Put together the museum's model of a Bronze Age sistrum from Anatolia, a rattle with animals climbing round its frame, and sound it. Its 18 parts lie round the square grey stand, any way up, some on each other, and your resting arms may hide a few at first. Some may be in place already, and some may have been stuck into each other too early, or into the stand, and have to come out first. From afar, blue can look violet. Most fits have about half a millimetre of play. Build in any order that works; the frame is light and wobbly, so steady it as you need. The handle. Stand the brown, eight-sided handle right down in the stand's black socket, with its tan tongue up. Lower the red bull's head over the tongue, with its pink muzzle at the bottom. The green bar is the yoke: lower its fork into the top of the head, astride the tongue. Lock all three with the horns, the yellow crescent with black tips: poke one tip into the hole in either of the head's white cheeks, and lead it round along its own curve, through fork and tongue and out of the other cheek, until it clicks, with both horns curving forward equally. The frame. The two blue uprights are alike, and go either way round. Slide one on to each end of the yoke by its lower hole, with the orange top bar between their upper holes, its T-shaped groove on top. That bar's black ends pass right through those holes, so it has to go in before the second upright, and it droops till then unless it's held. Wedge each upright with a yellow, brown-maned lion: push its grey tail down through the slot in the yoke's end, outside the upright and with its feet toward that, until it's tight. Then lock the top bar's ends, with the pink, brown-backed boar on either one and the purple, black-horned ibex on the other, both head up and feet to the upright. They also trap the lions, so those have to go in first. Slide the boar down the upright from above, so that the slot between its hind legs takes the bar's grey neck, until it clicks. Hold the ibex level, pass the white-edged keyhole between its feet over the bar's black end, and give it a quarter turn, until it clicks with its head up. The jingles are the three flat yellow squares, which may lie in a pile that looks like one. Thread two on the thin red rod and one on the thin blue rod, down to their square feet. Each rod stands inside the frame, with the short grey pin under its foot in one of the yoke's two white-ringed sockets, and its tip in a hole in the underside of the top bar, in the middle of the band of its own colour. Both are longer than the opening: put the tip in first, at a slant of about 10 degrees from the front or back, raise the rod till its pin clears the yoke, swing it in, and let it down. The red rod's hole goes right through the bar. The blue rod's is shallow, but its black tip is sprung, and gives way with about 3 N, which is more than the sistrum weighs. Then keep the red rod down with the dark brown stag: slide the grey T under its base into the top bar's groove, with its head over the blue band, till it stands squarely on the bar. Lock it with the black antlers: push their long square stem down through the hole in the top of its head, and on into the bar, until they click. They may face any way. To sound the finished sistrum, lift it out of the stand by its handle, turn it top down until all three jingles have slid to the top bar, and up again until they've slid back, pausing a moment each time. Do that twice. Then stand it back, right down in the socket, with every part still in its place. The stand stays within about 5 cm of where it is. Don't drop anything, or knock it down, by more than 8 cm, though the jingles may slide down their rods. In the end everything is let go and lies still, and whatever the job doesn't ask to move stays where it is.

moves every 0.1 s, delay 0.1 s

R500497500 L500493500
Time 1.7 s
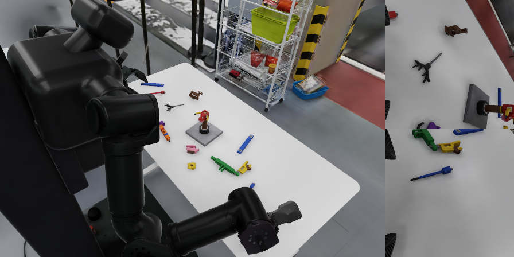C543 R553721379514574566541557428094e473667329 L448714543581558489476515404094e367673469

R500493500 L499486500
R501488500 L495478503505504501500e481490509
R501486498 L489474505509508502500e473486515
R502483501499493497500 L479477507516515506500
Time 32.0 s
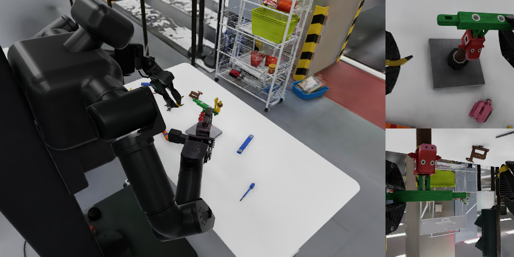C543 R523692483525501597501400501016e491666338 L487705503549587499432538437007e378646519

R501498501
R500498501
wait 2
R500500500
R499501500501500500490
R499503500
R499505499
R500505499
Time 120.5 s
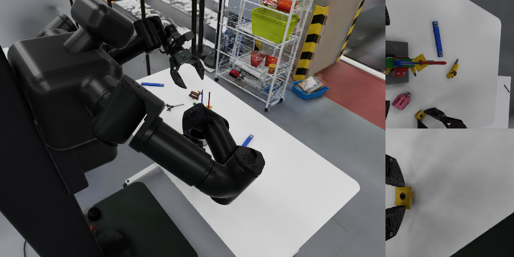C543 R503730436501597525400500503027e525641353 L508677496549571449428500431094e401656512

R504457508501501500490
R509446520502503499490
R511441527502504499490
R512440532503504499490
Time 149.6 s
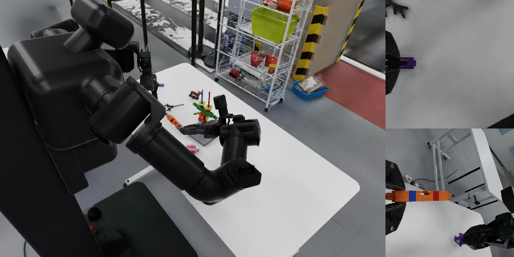C543 R491701461417539540554535577016e519651356 L452725526501600498401501487007e367645515

hold
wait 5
L500500500502500501494
L500500500503500501494
L501502497
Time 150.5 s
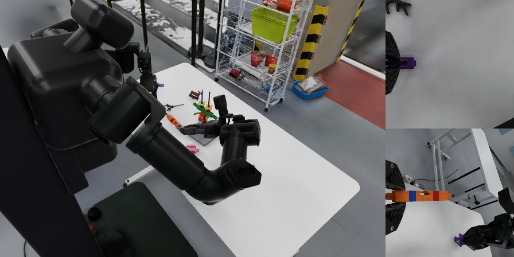C543 R491701461417539540554535577016e519651356 L451726527500600500401500487007e367645516

L500504498
L500504499
L499505499
L499506499
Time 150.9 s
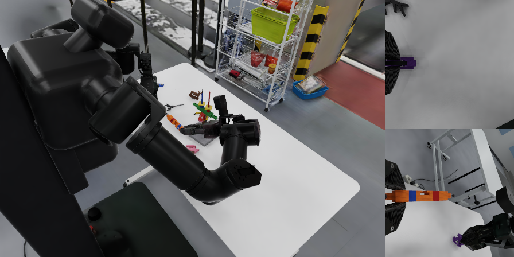C543 R491701461417539540554535577016e519651356 L452727527500600501401501487007e368645515

L499505499
L499503499
L499502499
hold
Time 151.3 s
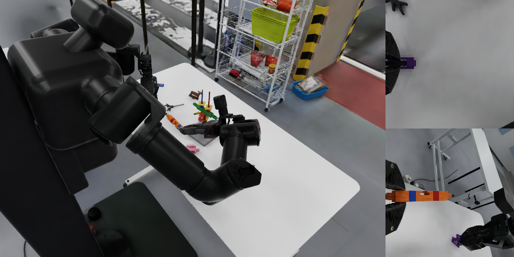C543 R491701461417539540554535577016e519651356 L452728527500600501401500487007e368646515

hold
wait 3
R500498500499504501490 L501500501
R500497500497508502490 L501499501
R499493498495516504490 L501499501501500500514
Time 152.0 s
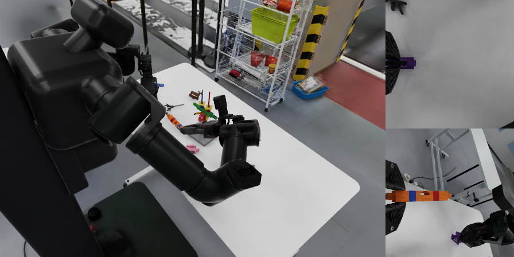C543 R491701461419540543557537574016e518651354 L452728526500600501401500487007e368646515

R498489499494523505490 L501499501501500500512
R498487497492528506490 L501499500500500500509
R497485497491531507490 L502499500
R496485496491531507490 L502499500
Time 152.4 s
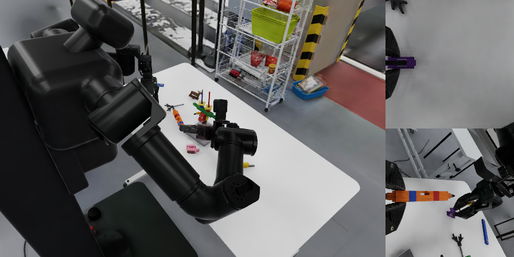C543 R491697462437540566576549543016e514649340 L452728527500600502401500487017e368646515

R496485496492530507490e472502464
R496485497492530507490e469505469 L500493500
R496485498492531507490 L500487500
R495484497492531507490 L502474500501500498500
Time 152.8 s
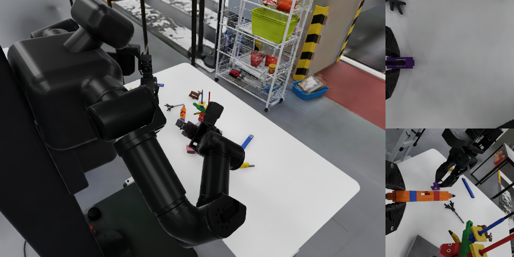C543 R491692461469546583581559498016e503650326 L451727526499600501401500488017e368645515

R495485497492531508490 L503465499501501498500e494482510
R493485498493528508490 L511464486502505492515e489480508
R493486499494526507490 L519465475503508486515
R493489500496518505490e465523508 L523468459503511482511
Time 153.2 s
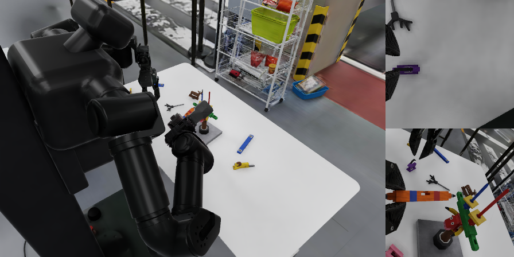C543 R492688460503555583564563456016e490655321 L455714522508600503401508492024e364639518

R492493500498510504490e475517508 L526469455503512480500
R498497500499505502490 L527470451503514479500
R498498500 L527469452504513479500
L526470450503513479500e489502492
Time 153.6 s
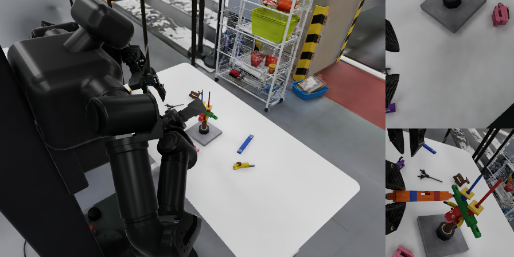C543 R490686460512558580555564445016e481661324 L467701504538592504408538510031e358634517

L527470450503513479500
L526471450503513479500
L526471448502514479500
L523475453502512482500
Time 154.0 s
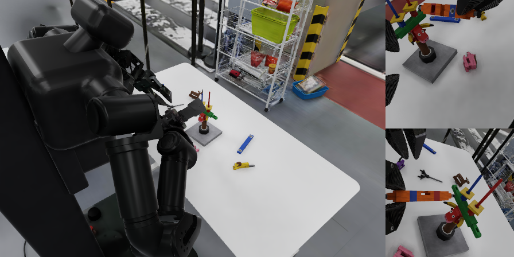C543 R490685460512558580554564445016e481661324 L479687485566575499429564529031e355637513

L521476458502510483500e500525482
L515483469501508488500
L508491481500505493500
L504496492500502497500
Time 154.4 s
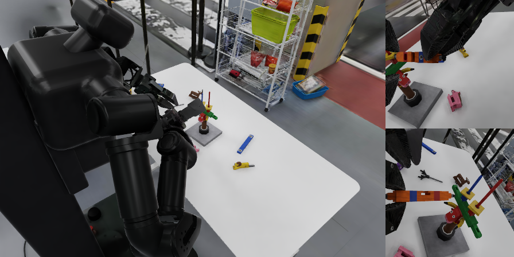C543 R490685460512558580554564445016e481661324 L487679470580559491448576540031e355644508

L501500497
hold
hold
hold
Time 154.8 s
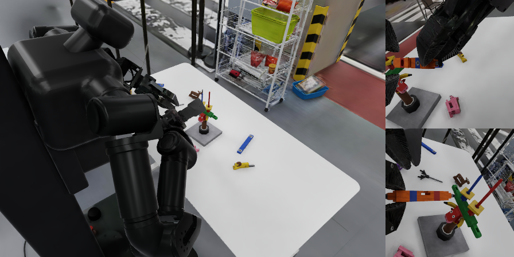C543 R490685460512558580554564445016e481661324 L488678469581558490450577540031e356646507

L506504500
L512508499
L519512499
L523515498
L519513499
